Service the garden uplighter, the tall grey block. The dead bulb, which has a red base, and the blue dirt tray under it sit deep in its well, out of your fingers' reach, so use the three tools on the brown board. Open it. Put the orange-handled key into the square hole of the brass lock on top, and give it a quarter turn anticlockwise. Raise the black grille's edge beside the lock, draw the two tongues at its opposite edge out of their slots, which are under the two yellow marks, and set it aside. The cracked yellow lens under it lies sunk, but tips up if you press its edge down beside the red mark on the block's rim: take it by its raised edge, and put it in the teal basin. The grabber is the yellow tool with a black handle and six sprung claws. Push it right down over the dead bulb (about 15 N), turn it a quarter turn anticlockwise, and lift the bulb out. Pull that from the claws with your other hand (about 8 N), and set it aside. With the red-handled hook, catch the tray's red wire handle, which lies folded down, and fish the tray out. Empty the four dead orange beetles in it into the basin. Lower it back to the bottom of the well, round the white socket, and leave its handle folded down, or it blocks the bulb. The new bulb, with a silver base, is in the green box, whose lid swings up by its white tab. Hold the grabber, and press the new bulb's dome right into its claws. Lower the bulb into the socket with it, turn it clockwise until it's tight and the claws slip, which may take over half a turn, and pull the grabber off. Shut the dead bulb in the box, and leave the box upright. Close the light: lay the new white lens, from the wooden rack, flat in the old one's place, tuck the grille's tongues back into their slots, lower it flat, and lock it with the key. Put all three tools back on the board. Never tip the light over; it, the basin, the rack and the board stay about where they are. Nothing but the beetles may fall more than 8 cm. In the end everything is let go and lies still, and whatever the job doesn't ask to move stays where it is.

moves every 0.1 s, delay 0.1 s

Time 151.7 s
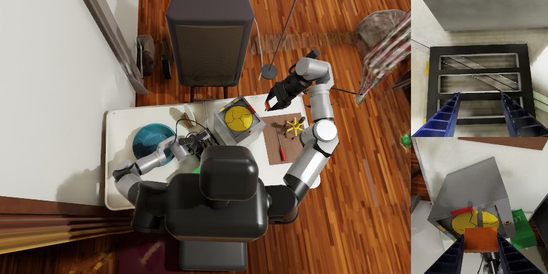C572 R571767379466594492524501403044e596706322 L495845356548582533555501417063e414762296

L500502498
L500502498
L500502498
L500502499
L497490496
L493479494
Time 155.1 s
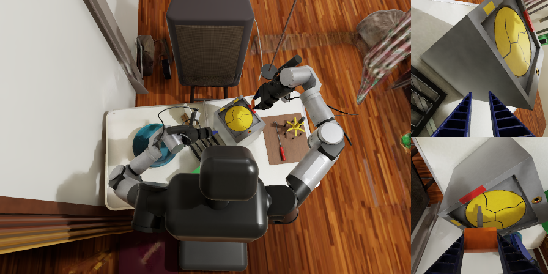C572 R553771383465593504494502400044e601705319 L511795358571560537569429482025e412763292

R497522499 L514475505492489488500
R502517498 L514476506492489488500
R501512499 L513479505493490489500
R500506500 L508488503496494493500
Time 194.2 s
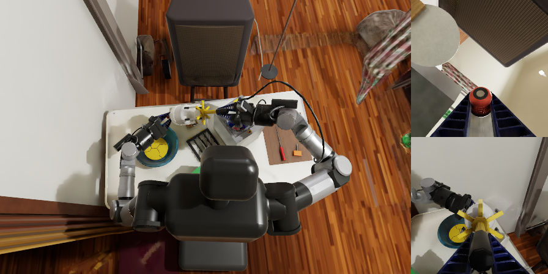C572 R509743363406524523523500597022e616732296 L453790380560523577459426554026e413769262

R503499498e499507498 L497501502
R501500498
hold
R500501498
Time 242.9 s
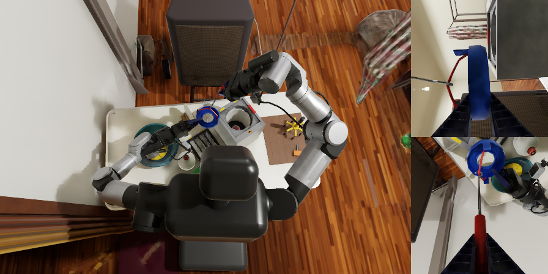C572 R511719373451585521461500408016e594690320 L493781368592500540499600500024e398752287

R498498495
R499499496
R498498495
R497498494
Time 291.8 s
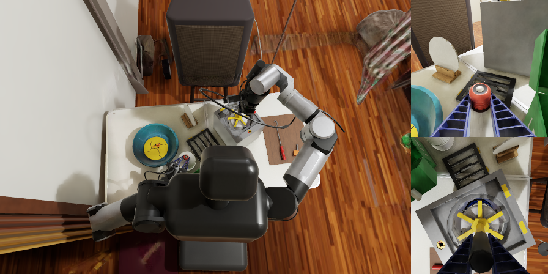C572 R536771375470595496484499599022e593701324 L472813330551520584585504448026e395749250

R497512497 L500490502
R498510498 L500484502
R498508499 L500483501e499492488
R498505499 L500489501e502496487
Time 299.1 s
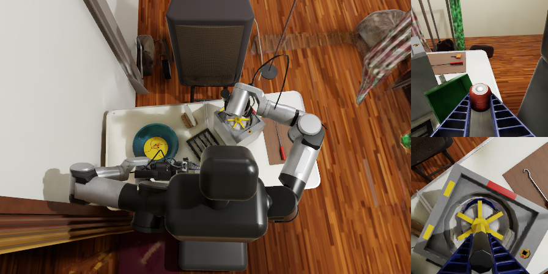C572 R541778377519593531586499450022e585707328 L498784303598520501501499400026e384722284

R502500500500519501490
R501500500500519500490
R501500499501518500490e488490503 L501506500
R502500499501519500490e490488502 L501512499
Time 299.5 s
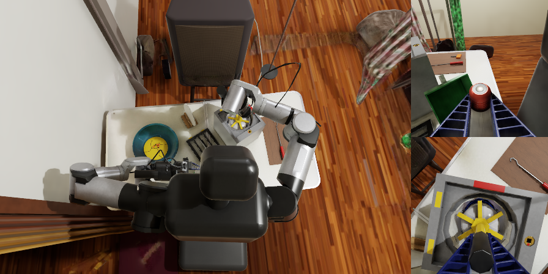C572 R541778376526593525569500428022e580707330 L498784303598520501501499400026e384723284

R502500500500519500490 L499520500
R501500500500519500490 L498524500
R501500499501519501490 L498526500
R501500499501518501490e491491501 L498526500
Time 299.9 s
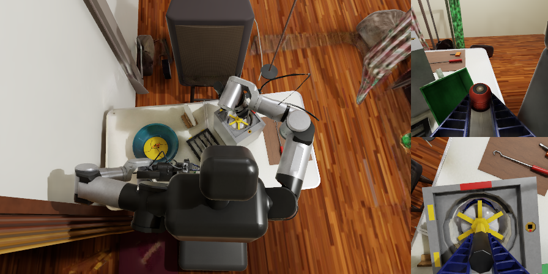C572 R542778375533593516542501409022e575705331 L498793303598519500500499400026e386729285

R501499499500518500490e489489501 L498525500
R501499500500519500490 L498525500
R501500499501519500490 L498526500
R501500499501519500490 L497526500
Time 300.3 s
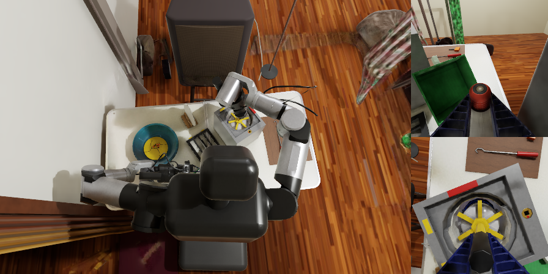C572 R542778375535593508519501402022e572703331 L498801303598519500501499400026e388736285

R500494500500510500490 L497523500
R500489501e497484498 L498520500
R499486501e498479498 L498518500
R502485503 L498517499
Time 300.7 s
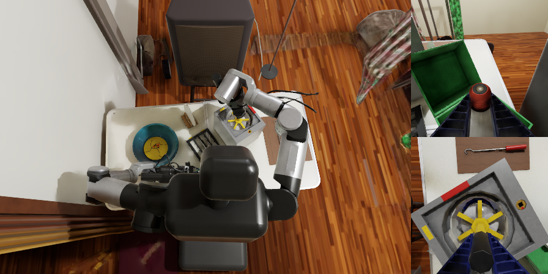C572 R542776374536593503507501400022e569700332 L498809303598519500501499400026e391741285

R501484502 L498511499500500500526
R501482502 L498504499500500500526
R498476502501501499490 L498502500500500500521
R496471501e489477495 L498503500
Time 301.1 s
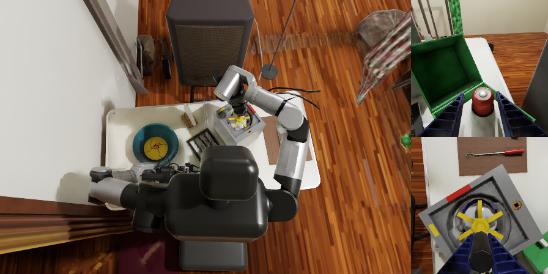C572 R542768374537593503506501400022e568694331 L498811303598518500500499400050e392743285

R494470501501497499490e490474494 L489500499
R498471504502495498490 L481497499
R499479502500496499490 L481498500
R499483501500496500490 L486498500
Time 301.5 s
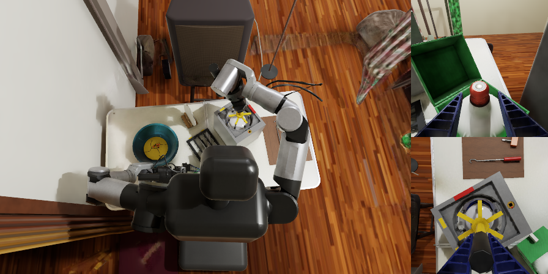C572 R541757374539592505512501401022e565687329 L493810303598518500500499400050e390741285

R499484501500495500490 L488499500
R499486501501495500490 L490500500
R499489501501496500490e500488495 L492500501
R499491501500496500490e499488495 L493501501
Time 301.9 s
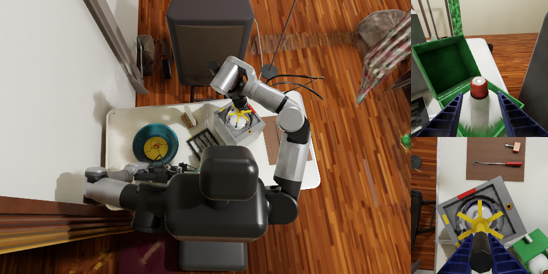C572 R540752374538592508519500402022e565684328 L490809303598518500500499400050e389739284

R501492503 L493501501
R501493503501498501490 L493501501
R500493502500497501490 L493502501
R499493501 L494502500
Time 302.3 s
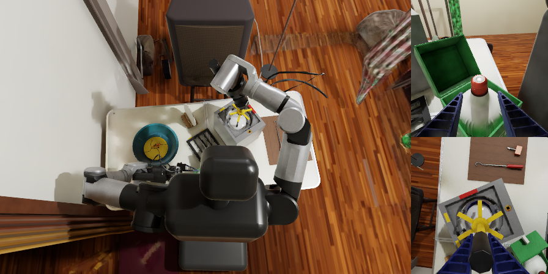C572 R541749374538592509523500403022e565681327 L488808303598518500500499400050e388738284

R499494501501498500490 L494501500
R499496501 L496501501
R499498501 L498501501
R499499502 L498502501
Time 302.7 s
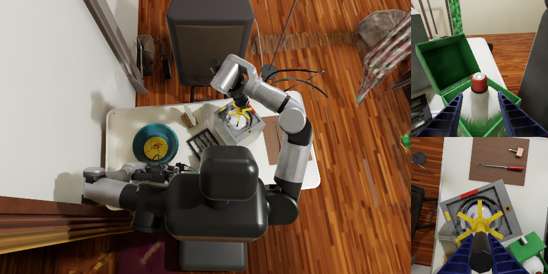C572 R540748374538592510524501403022e565680326 L487809303598518500500499400050e388737284

R499499502 L498502501
L498502501
L499501501
L499501501
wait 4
R511492503500494504490
R522485506500488508490
R530490507499489508490 L493498513498497504495
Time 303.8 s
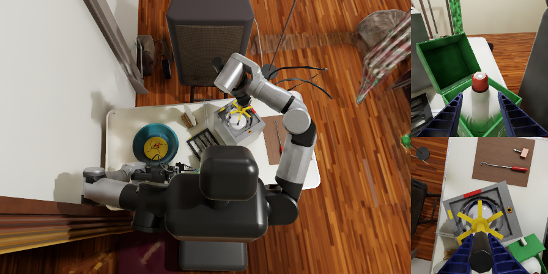C572 R543745376533593513531503405022e570680325 L487809303598519500500499400050e388736284

R530499506498490506490 L486496526496494508495
R532502506498492505490 L484493533497494509500
R521501504499495503490 L491494521498497505500
R521503504499494502490 L493495522497497505484
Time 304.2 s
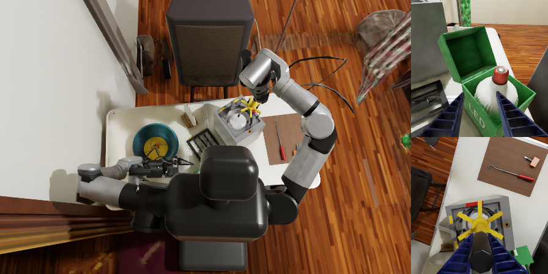C572 R556743378523596516544505410022e585680321 L482807314595529507508495400046e386729286

R527504506499491503490 L490497528495494507484
R535505508498492504490 L488496534496493507492
R522504505498495503490 L493498521497496504500
R522505505499495502490 L495499523497495505500
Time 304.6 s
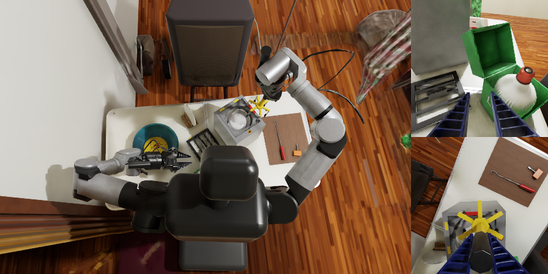C572 R566744381517597517554505416022e592681318 L478806324592538512517490402031e386724289

R528506506498491503490 L494501530495493507500
R536508507498491503490 L494499535495492506500
R521505505499496502490 L497500520497496504500
R520507503499495501490 L498502520497494504500
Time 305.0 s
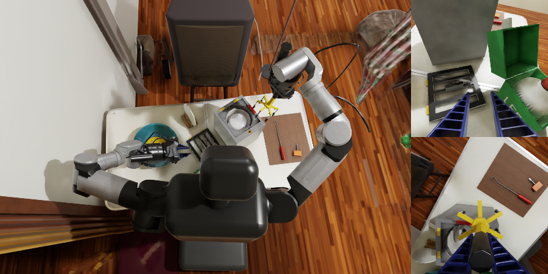C572 R578746383512598518564506423022e598684315 L477806337587547518528485405031e387720294

R527511504498489502490 L498504528496491505500
R534514505498491502490 L501502531496491505500
R532516504498491502490 L503502528496490504500
R531519501499489501490 L504502526496489504500
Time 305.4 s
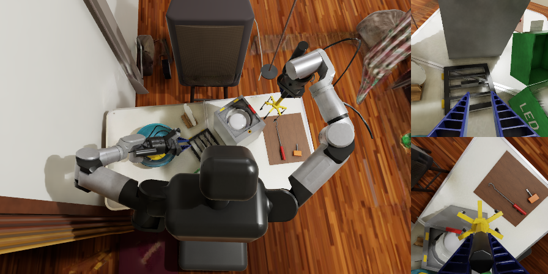C572 R588750385507598517575506434022e601687314 L476807348580554526541483410031e389719298

R530519500499490501490 L505503523496489504500
R527522499499490500490 L506502521497490504500
R526525498500490500490 L507502518497489503500
R527526496500490499490 L507502518498489503500
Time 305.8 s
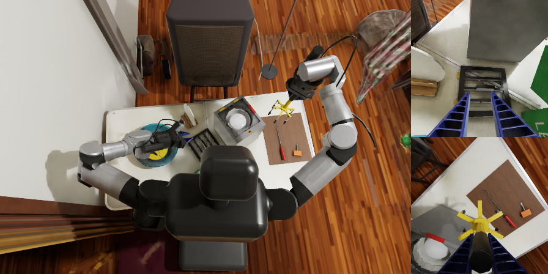C572 R601760385503598518586506450022e606691312 L478809359570561538559481422031e392719303

R525528494500491499490 L508501516498489503500
R522530494501491499490 L508500515498489503500
R522531492501491499490 L508499514499489502500
R513519494500495499490 L506499508500494501500
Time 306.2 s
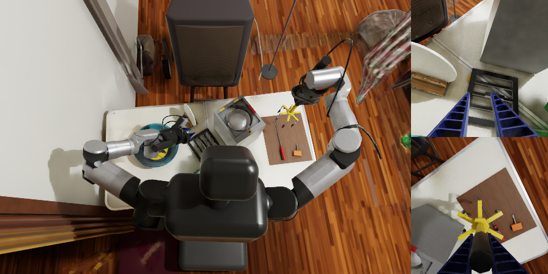C572 R609769383502598521592506461022e610695309 L480810365560565547571483432031e394721306

R512520493500496499490 L506500505499493501500
R515526494502492498490 L505501508499489503500
R521533490501492497490 L509499509499489502500
R511520493500496499490 L506499505500494501500
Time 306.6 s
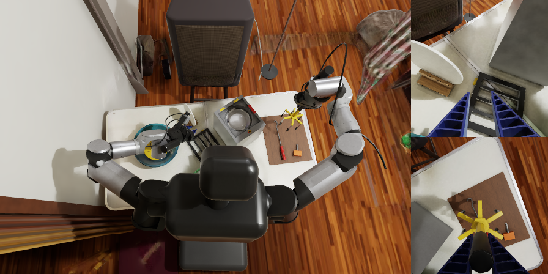C572 R615779382503597524596505471022e614698305 L482810369551567554581485443031e396725307

R510521493501496499490e509511491 L505500504500493501500
R513528494504492498490e512513487 L504501506500489502500
R516535489503492497490 L508499506500489502500
R508521493502496498490 L505499503500494501500
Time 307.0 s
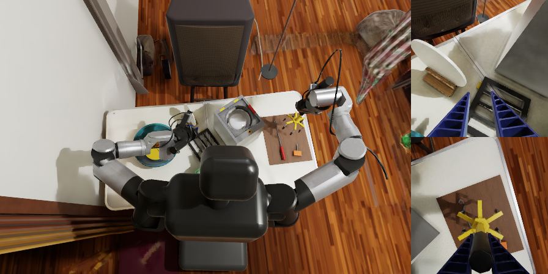C572 R620789380503596528598502480022e617702301 L483810371541569560588487455031e399730310

R506522494503495498490 L505499503500493501500
R508530496506492497490 L503500506500488503500
R509533490505492497490 L508499504500489502500
R504525492503495498490 L506498505501487503500
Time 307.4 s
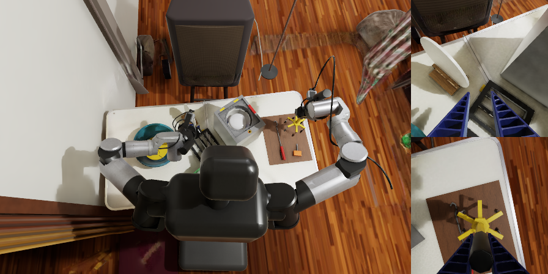C572 R623799379504593535600499490022e620705298 L484810373529570565594490468031e405736313

R502518495 L505498506501484504500
R500516497 L506498506501482504500
R501515497 L504498506502482504500
R502510497499500500524 L504499505502482504500
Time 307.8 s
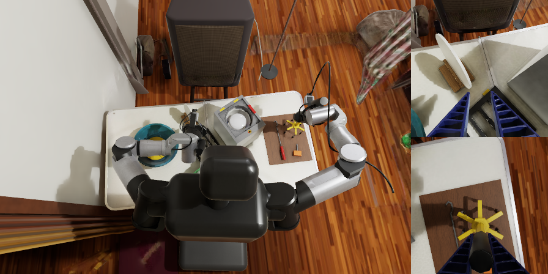C572 R624806378504593538600498493022e621707297 L486809375508570571600497492031e418744317

R501505497499500500524 L502500505501482505500e540511514
R500502498500501500519 L502500505501482505500e541507513
R500502498 L501500505502482505500
R500491493 L499502503501483505500
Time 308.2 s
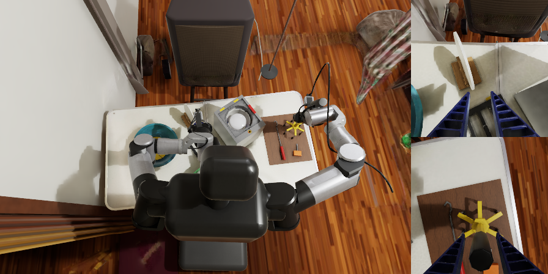C572 R624807378504592538600498493045e621707297 L486809376484568571598503519031e434750321

R501482490 L498501504501486504500
R500480491 L499501503501489503500
R498490494 L499500502501494502500
R499492495 L499501504501496501500
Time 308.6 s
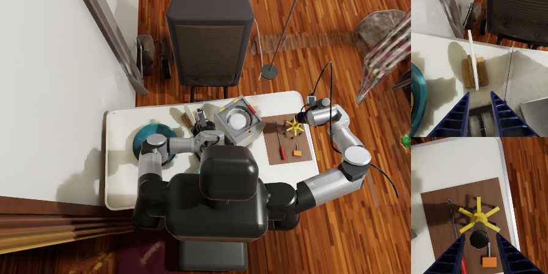C572 R624801375505592538600498493045e622704293 L486810377468566567593508537031e446752322

R499491494 L497503505501495501500e510493506
R499490495 L498503504501495501500e510492507
R499492495 L498501505501497502500
R500494496 L499502503500498501500
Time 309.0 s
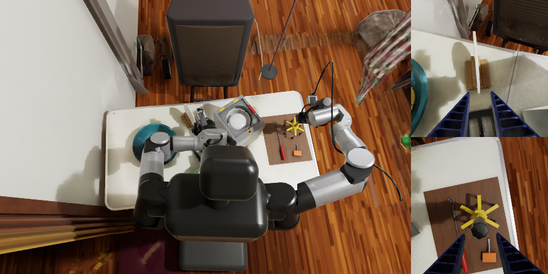C572 R624797374505592538600498493045e623701291 L485811378462565566590509543031e449750323

R499495497 L499502502500498501500
R499495496 L500502502500498501500
R500495496 L500501502501497501500e507492505
R500495496 L499501502501497501500e507491506
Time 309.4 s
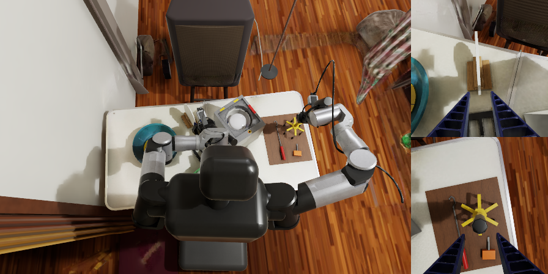C572 R624795373505592538600498493045e623700290 L484812379459565564588510546031e451750323

R499497497 L500499503
R499499498
R500501498
hold
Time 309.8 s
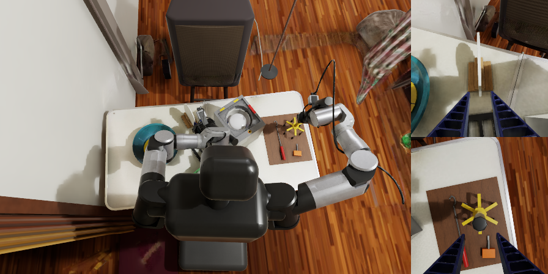C572 R624794372505593538600498493045e623699289 L484812379457564564587510548031e453748324

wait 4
R491496496498493500500
R481492494497486501500
R471499495500486502460 L497505505
R468509494502489502460 L493509509
R468514490501489502469 L489510510e495493504
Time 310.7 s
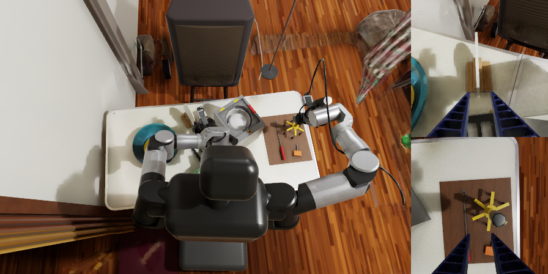C572 R613794370496593537599500512012e623699289 L483814381458564564588510547031e453748325

R469515488501490502488 L490509508e496492505
R469516488503490502500 L492505509
R468517487503490503500 L494506507
R469517486503491503500 L493506507
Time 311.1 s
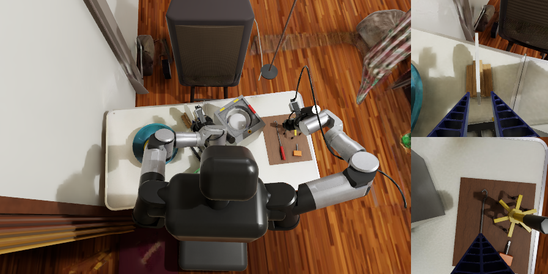C572 R602799368489591539597501524000e624699288 L481817384458564564587510547031e452746325

R469516486504491503500 L493506507
R468517483504490504500 L493506506
R469515482504490505500 L495504504500500500470e498495503
R469514480505490505500 L497502501500500500470e498494504
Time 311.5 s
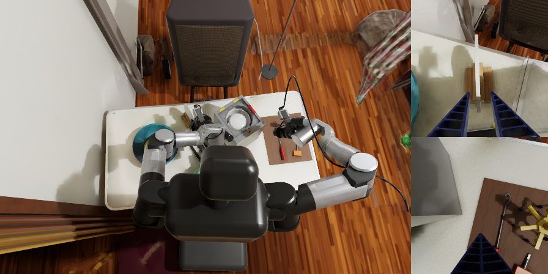C572 R589805363479588544592503538000e625701286 L479820386458564564587510548024e452747325

R473512482505491504500 L498498502500501500484
R473510479505490505500
R470508479506489506500e505510489
R477507481505492505500e504510490
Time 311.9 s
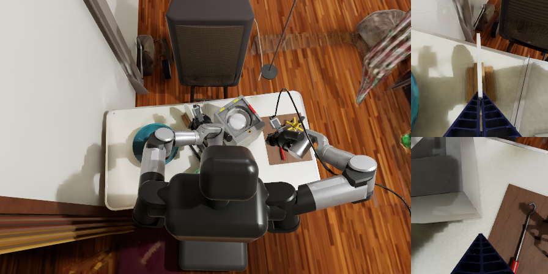C572 R576809355465581548584505554000e626704284 L479820387458565564588510547005e451745326

R476504481505492505500
R471503478507489506500
R476503481505491505500
R477503480504492505500 L500494501e502491505
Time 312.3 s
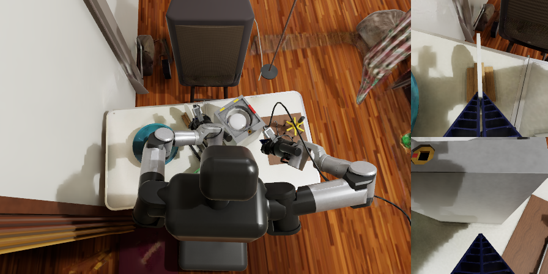C572 R567810349455574550577504563000e627708280 L479820387459565564588510547005e451745327

R472500479506490506500 L501488501e501488507
R475501479504492506500 L501487502
R475500481505492506500 L501489500
R473499480506491506500 L501488501
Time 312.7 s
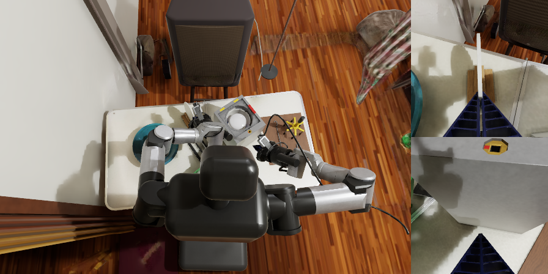C572 R557811342444567549568503573000e628713275 L479816387458565564588510547005e451741328

R475499480504492506500 L502488501
R486499489502495503500 L501493500
R488499491502496502500 L501495500e503490504
R485499489503495503500 L500495500e504489505
